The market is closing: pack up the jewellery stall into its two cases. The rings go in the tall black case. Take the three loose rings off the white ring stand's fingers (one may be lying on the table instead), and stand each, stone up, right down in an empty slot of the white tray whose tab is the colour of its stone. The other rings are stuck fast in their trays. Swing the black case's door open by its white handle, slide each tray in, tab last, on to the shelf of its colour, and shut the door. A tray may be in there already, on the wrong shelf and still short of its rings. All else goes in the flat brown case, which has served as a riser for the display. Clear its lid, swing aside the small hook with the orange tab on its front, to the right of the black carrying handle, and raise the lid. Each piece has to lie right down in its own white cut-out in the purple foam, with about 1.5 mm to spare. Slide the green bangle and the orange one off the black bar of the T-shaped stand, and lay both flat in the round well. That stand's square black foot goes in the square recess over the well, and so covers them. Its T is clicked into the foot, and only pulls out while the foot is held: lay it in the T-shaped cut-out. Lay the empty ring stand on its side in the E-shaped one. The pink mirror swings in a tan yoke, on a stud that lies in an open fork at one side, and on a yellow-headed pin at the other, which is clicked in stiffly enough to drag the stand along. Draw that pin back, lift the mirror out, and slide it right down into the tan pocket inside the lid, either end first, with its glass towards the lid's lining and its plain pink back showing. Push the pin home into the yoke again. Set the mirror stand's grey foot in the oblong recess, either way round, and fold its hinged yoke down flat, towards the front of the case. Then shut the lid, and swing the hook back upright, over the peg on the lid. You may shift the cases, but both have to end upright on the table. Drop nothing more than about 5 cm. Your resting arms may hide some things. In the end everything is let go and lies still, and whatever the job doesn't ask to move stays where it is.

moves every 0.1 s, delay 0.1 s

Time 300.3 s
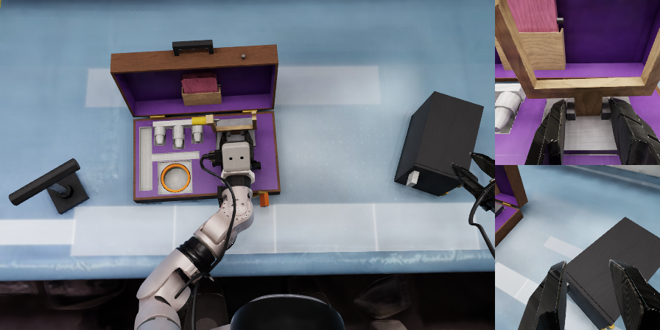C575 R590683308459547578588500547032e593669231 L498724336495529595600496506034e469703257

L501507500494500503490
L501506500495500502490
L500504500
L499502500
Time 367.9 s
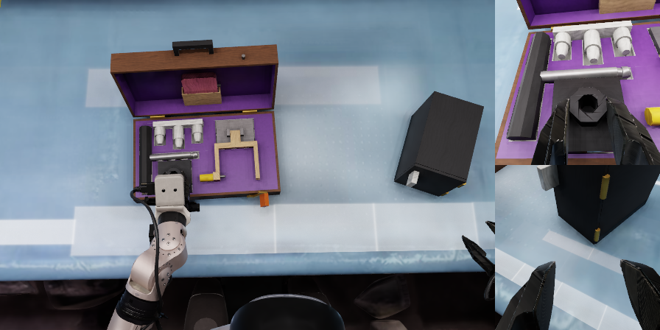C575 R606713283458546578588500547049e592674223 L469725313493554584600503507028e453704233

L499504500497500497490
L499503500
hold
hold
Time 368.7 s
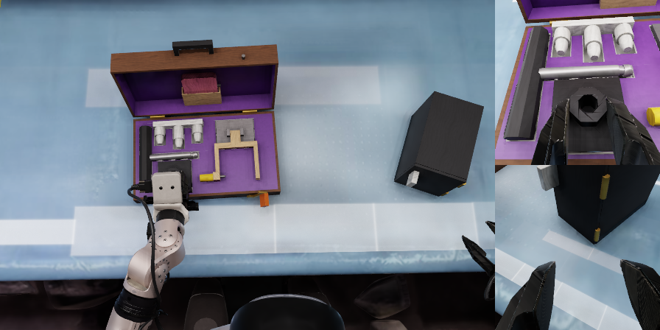C575 R606713283458546578588500547049e592674223 L468726313494556583600500506028e453704234

L499501499499500500515
L499501499499500500515
L500501499499500500513
hold
hold
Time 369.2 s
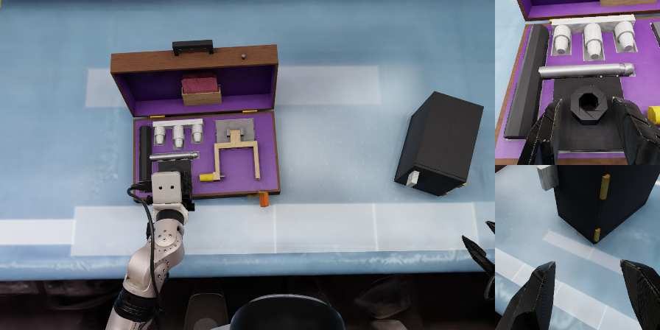C575 R606713283458546578588500547049e592674223 L468726313495557582600500506041e453704234

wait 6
L501489490
L502479479
L503462483502500500500
L505452493504501501500
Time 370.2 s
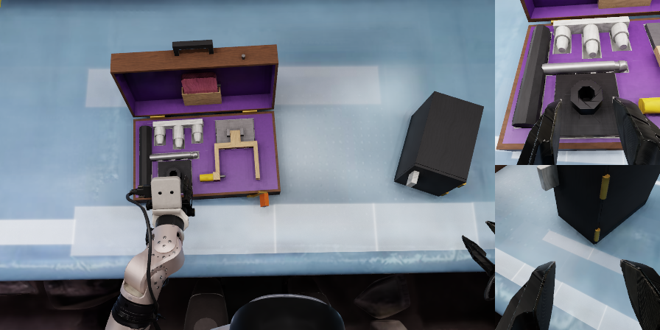C575 R606713283458546578588500547049e592674223 L469722309495557582600500506041e453704234

L507446512506501501500
L509447524506501500500
L510451534506500500511
L509458536505500500511
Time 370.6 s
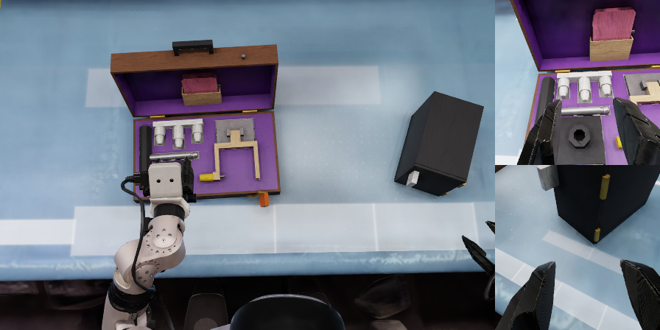C575 R606713283458546578588500547049e592674223 L472700316495547588600501505044e454702246

L510463541505500500522
L512466545506500500516
L510476544506499501524
L508484542506498501517
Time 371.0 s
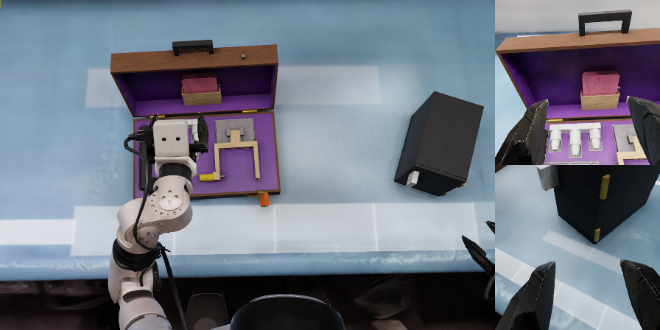C575 R606713283458546578588500547049e592674223 L476685330496538592600500504069e458694262

L507488538506498501510
L505491528505499500500
L504495524505499500500
L504497522505499500500
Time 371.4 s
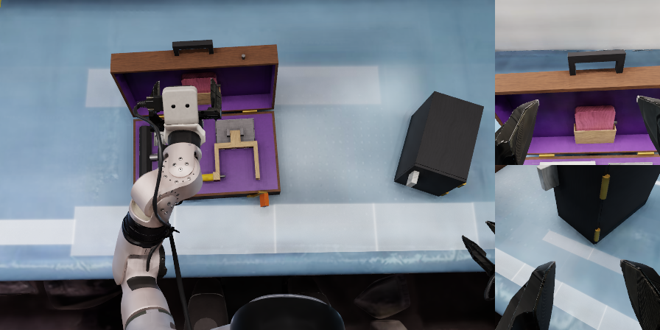C575 R606713283458546578588500547049e592674223 L479681342495533594600500505083e460689268

L504495523505499501500
L504496519504499501500
L502496514503499501500
L502498511503500500500
